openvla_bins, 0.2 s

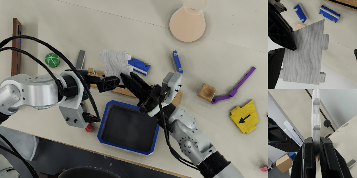R -17 -29 759, -74 -68 -5, 43 -52 74, 6. L -72 -22 749, 51 -18 84, -86 -10 50, 79. Camera 918, 0 -25 -97

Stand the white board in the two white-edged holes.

131 124 126 135 161 96 0 118 127 129 97 147 96 246
